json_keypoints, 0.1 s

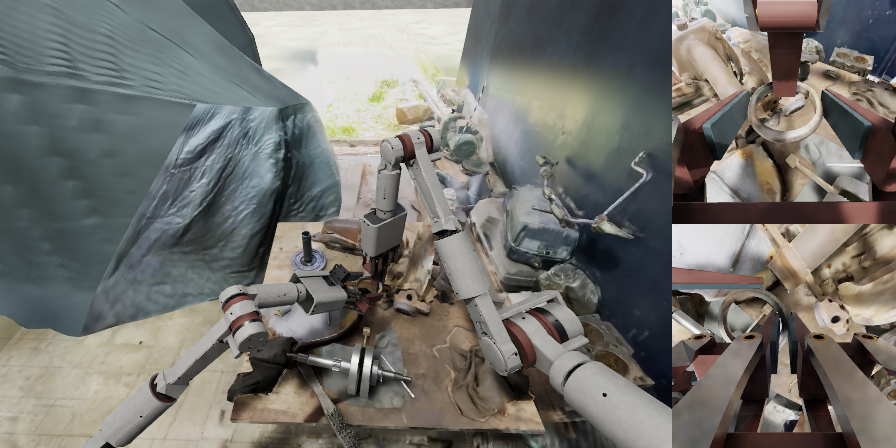R 582 -86 173, 0 0 -100, 55 -84 0, 7. L 567 -65 166, 47 -73 -50, -84 -55 0, 62. Base. Camera 111 -1 735, 76 1 -64, 0 -100 -2
{"right": {"points": [581.8, -86.2, 292.9, 574.3, -74.6, 172.9, 589.1, -97.4, 172.9]}, "left": {"points": [510.7, 22.4, 226.5, 532.9, -87.0, 166.3, 601.7, -42.2, 166.3]}, "base": [0.0, 0.0, 0.000]}

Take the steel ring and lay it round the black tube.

{"right": {"points": [582.0, -86.2, 292.9, 576.6, -77.7, 172.9, 587.5, -94.4, 172.9]}, "left": {"points": [511.1, 22.4, 226.5, 550.2, -76.0, 166.3, 585.1, -53.3, 166.3]}}
